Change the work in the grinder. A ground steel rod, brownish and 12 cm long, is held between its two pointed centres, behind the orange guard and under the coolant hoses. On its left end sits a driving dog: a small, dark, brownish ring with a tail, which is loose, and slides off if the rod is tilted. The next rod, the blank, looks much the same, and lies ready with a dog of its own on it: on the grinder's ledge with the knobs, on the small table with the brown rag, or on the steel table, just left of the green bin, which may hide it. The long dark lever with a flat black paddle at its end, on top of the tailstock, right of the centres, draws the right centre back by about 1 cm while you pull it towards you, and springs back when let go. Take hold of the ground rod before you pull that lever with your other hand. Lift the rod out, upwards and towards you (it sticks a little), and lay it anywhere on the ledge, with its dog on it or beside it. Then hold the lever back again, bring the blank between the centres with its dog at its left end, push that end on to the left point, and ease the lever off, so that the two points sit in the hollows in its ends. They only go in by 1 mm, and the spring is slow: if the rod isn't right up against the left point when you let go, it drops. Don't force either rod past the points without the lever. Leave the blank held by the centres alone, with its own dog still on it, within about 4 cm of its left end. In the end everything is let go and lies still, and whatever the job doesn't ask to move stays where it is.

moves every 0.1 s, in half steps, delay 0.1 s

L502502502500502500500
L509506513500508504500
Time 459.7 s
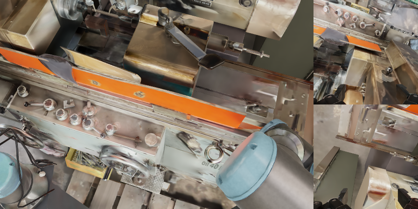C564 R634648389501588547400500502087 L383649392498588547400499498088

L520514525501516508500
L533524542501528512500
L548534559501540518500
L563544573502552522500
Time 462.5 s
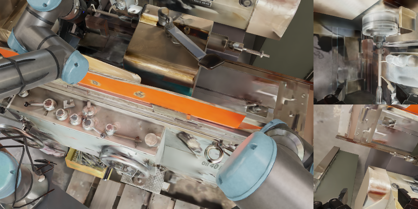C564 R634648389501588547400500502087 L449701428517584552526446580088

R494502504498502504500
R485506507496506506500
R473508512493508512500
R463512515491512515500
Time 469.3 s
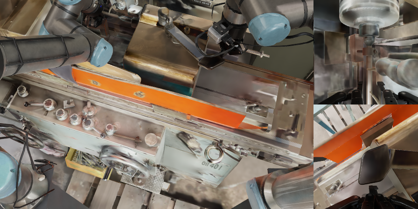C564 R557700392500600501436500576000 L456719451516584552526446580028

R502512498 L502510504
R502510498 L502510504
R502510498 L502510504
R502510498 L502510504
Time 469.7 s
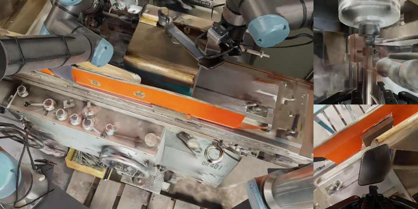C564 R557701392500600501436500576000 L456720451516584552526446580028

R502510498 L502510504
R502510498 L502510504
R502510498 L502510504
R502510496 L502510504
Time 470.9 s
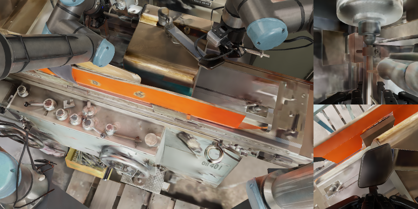C564 R557704392500600500436500576000 L457722453516584552526446580028

hold
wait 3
L500500500500500500472
L500500500500500500472
L500500500500500500472
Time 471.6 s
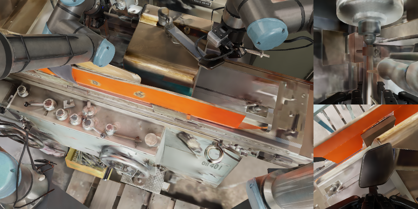C564 R557704392500600500436500576000 L457722453516584552526446580028

hold
L500500500500500500485
L500498500500500498489
L500498500500500498489
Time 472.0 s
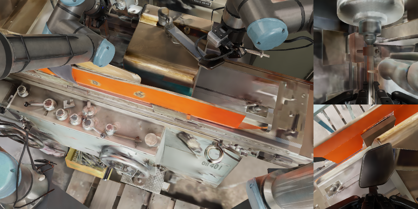C564 R557704392500600500436500576000 L457722452516584552526446580012

L500498500500500498489
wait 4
R493502489500506500500
R485502481500512500500
R485502481500512500500
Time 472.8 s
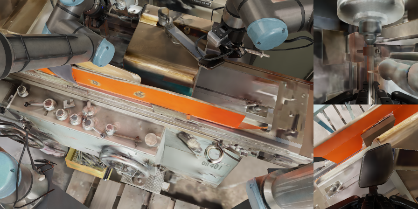C564 R557704392500600500436500577000 L457722452517584551526446580012

R482502475498516500500
R480502475498516500500
R480502475498516500500
R480504473498516500500
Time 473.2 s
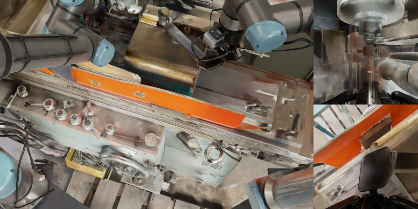C564 R554703389500600500442500581000 L457722452517584552526446580012

R480504475500516500500
R480504475500516500500
R482504477500514500500
R483504479500514500500
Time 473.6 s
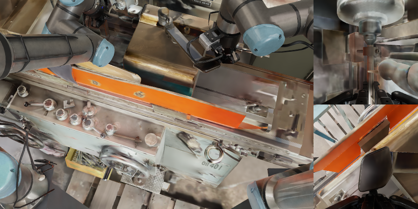C564 R552703387500600500447500585000 L457722452517584552526446580012

R485504481498512500500
R487502483498510500500
R487502483498510500500
R487502485498508500500
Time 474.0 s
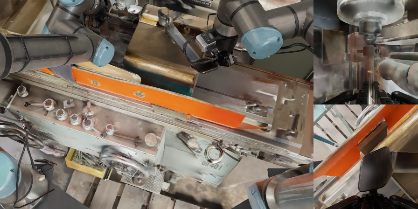C564 R550704385500600500451500587000 L457722452517584552526446580012

R489502485498508500500
R491502487500506500500
R491502489500506500500
R491502489
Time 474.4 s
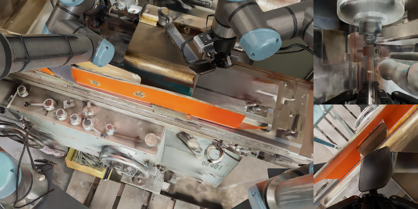C564 R549703384500600500455500589000 L457722452517584552526446580012

R493504491500506500500
R493504491
R493504491
R493504491498504500500
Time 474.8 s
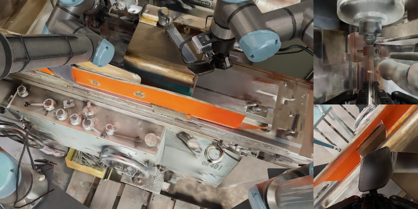C564 R548703383500600500456500590000 L457722452517584552526446580012

R495504492498504500500
R495502492498506500500
R495504492
R493502491
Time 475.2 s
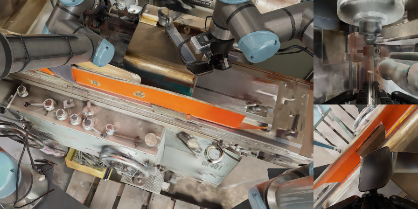C564 R547704382500600500458500591000 L457722452517584552526446580012

R493502491500504500500
R493502491
R494502494
R496502496
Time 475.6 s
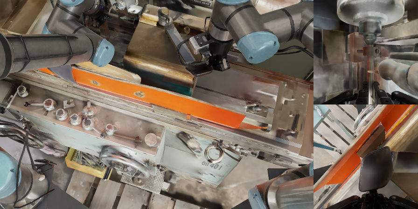C564 R547704381500600500460500592000 L457722452517584552526446580012

R498502496
R498502496
R498502496
R500502498
hold
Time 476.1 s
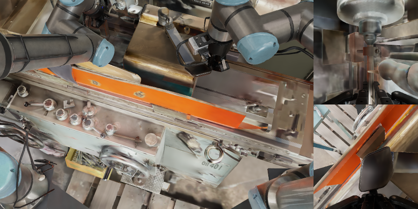C564 R546704381500600500460500592000 L457722452517584552526446580012

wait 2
L498490498
L498482494
L497472488
L495466484
L495474484
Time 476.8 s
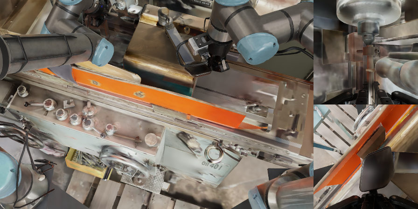C564 R546704381500600500460500592000 L457720452517584552525445580012

L494476477
L494476474
L494482477
L492480473
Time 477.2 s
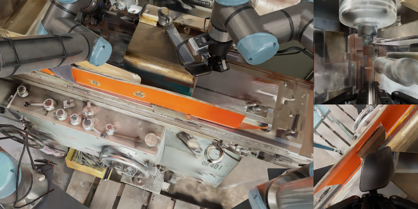C564 R546704381500600500460500592000 L456716450517584552525445580012

L492480471
L494484476
L492482471
L492480469
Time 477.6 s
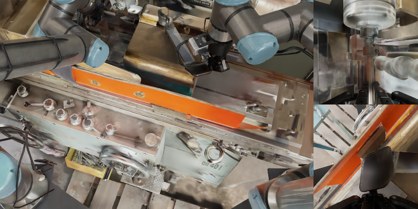C564 R546704381500600500460500592000 L456714447517584552525445580012

L492486473
L492484471
L490482469
L492486475
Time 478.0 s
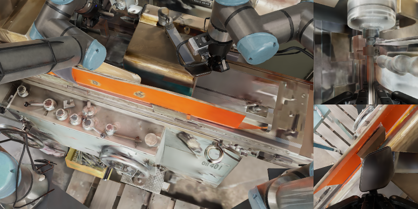C564 R546704381500600500460500592000 L455711444517584552525445580012

L492482471
L490480469
L492484475
L492482471
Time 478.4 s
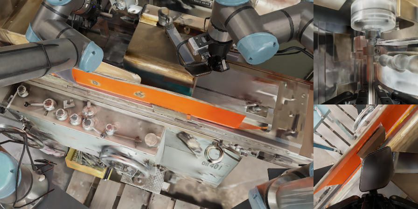C564 R546704381500600500460500592000 L454708440517584552525445580012

L492482469
L494486476
L493490481
L497496488
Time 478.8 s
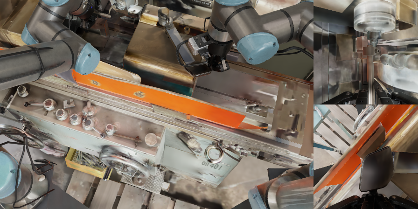C564 R546704381500600500460500592000 L453706437517584552525445580012

L497500492
L498502496
L498504496
L498504498
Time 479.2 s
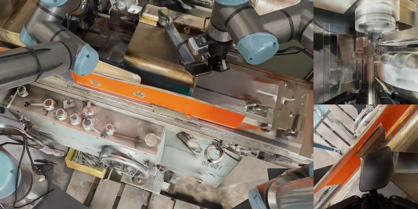C564 R546704381500600500460500592000 L453705436517584552525445580012

hold
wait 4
L517496491500508502490
L559486462498526506490
L616470414493554514490
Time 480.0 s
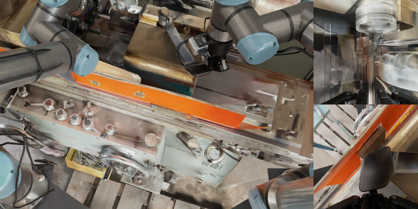C564 R546704381500600500460500592000 L453706436517584551527446580012

L679450352489586519490
L656452366491576517490
L686438310488600521490
L635450351491576515490
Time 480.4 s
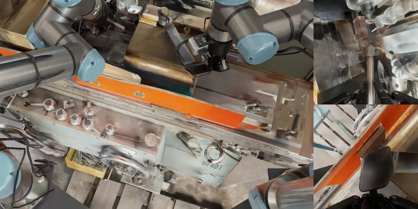C564 R546704381500600500460500592000 L472701420525588541554452569012

L657434288489600517490
L616448334491578513490
L629430266491604517490
L593444316493582514490
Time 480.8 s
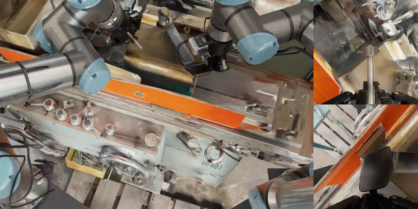C564 R546704381500600500460500592000 L487695401531591528577459549012

L593428254491606515490
L563444310493582512490
L555430259491602511490
L535420230491614511490
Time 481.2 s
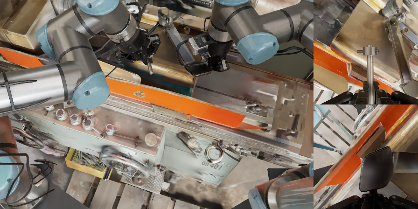C564 R546704381500600500460500592000 L499687372532594510593466513012

L521434279491594509490
L504430274491596509490
L488438299493586508490
L481448336494572506490
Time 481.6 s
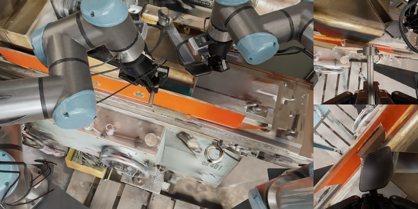C564 R546704381500600500460500592000 L502680347530595496593470479012

L484462385496550504490
L487474429498532502490
L493484463498516500490
L497490482498508500490
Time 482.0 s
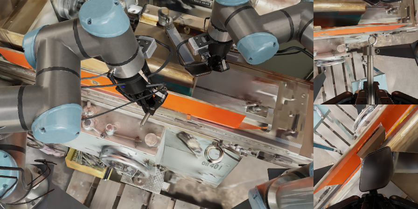C564 R546704381500600500460500592000 L500675331525596487586472457012

L499494492
L500494496
L500496498
hold
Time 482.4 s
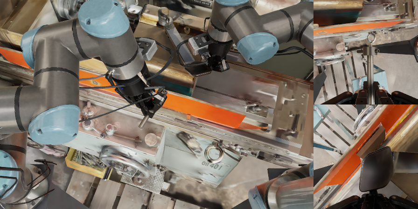C564 R546704381500600500460500592000 L499675330525596486585471455012

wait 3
L506512502502500500490
L517546509506504502490
L535596516512512507490
L548660523517520513490
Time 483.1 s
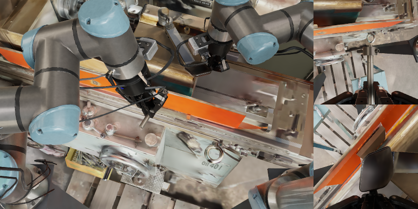C564 R546704381500600500460500592000 L500676330525596486585471455012

L552722532525528518490
L546778535529536522490
L530730528525530518490
L508758531527534522490
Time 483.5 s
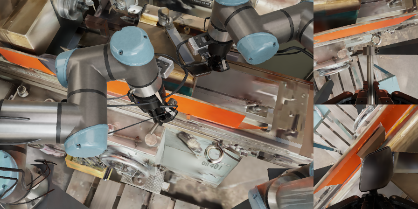C564 R546704381500600500460500592000 L507703334517598494580483442012

L482778533528540524490
L476724526523532520490
L450746529526538524490
L420752533528542526490
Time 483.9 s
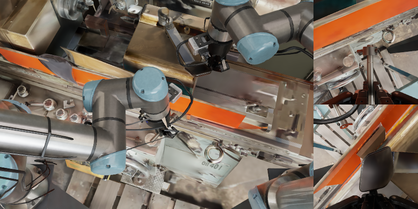C564 R546704381500600500460500592000 L506733337508600502572496430012

L428698525523534522490
L402704529524538526490
L382692532524540528490
L365684535524542530490
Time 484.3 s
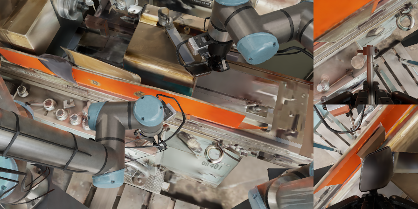C564 R546704381500600500460500592000 L498756340500599511561508421012

L359664534522542528490
L370630531518536525490
L396592525515528519490
L429558517509518513490
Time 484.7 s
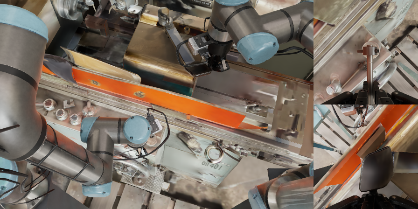C564 R546704381500600500460500592000 L483776344492598521546522414012

L457532511505512508490
L476516506504506504490
L488508503
L492504501
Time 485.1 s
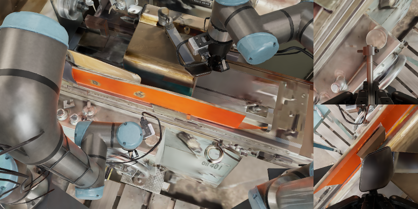C564 R546704381500600500460500592000 L477781346489596524540526412012

L494504500
L496502500
hold
hold
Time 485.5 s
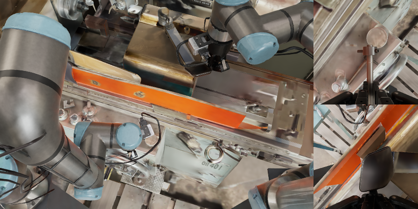C564 R546704381500600500460500592000 L476781346489596525539527412012

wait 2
L499504510500510500490
L498508522502520500490
L496512532502528500490
L495516540504534500490
L495516544504536500490
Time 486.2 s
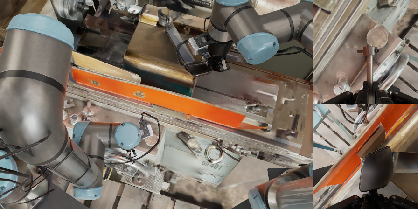C564 R546704381500600500460500592000 L476782348491596526533528410012

L495518546504538500490
L493518546504538500490
L493518546504540500490
L493518546504540500490
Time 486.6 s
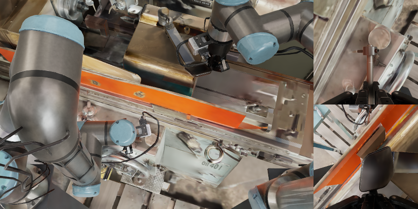C564 R546704381500600500460500592000 L475785354495596529517529406012

L493518546504540500490
L493518546506540500490
L493518546506540500490
L493518546506538500490
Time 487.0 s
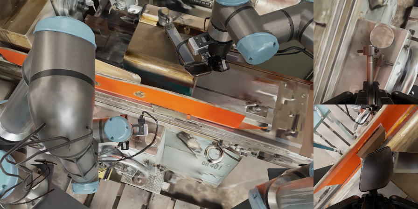C564 R546704381500600500460500592000 L474787359500595531501531405012

L495518546504538500490
L495520544504536500490
L495520544504534500490
L499522542504530500490
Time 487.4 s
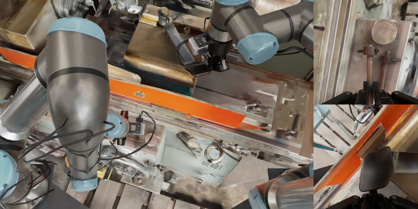C564 R546704381500600500460500592000 L473789364504595532488533406012

L499524542504528500490
L501528538504520500490
L501532536504516498490
L504534534504510498490
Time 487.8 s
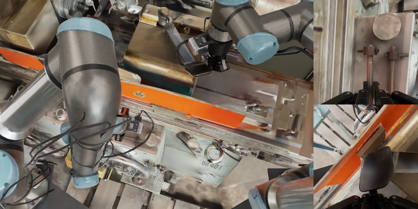C564 R546704381500600500460500592000 L473792369508594533477534409012

L504536532502506498490
L504536526
L504538522
L505536514
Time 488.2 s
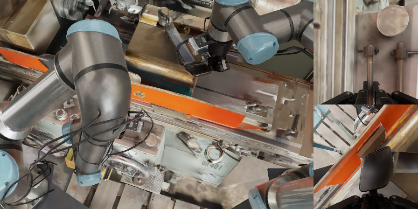C564 R546704381500600500460500592000 L474796373510594534474535410012

L503536510
L504528506502500500514
L502518504502500500514
L502512502502500500514
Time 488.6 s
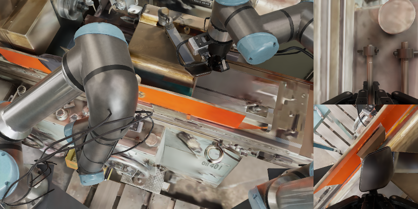C564 R546704381500600500460500592000 L474800374510594534474535410012

L502506502500500500514
L502502500500500500507
hold
hold
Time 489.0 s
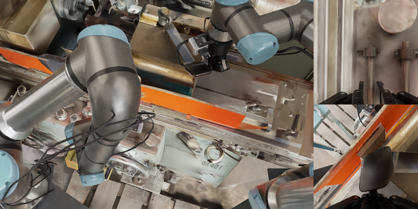C564 R546704381500600500460500592000 L474801374509593535474536410026

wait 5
L498488496
L498478494
L495468488
L495464484498500500500
L492462477494500500500
L492464471490498499500
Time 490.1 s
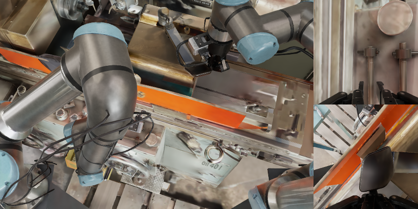C564 R546704381500600500460500592000 L474798373510593534474536410026

L492472475490498499500
L492476471488498499500
L492480471486498499500
L492484471486498499500
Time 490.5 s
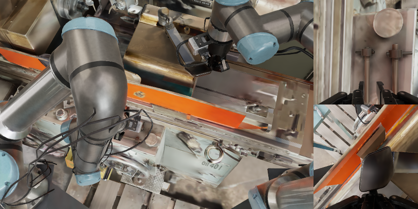C564 R546704381500600500460500592000 L473794370510595530475532409026

L490484471486498499500
L490486473486498501500
L492486473486498501500
L492488475488498501500
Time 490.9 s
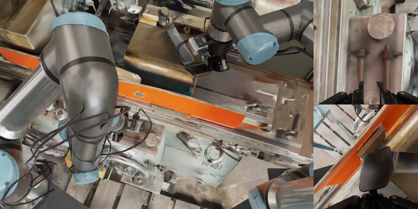C564 R546704381500600500460500592000 L472792366510596525476527407026

L494488477488498499500
L493490479490498499500
L493490481490498499500
L493492483492498499500
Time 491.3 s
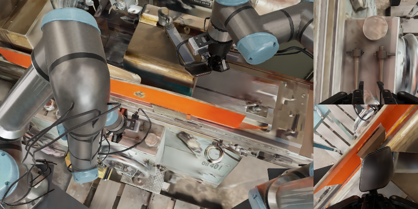C564 R546704381500600500460500592000 L471791363510598520477521405026

L493492485492498499500
L495494486494498500500
L495494488494498502500
L497494490
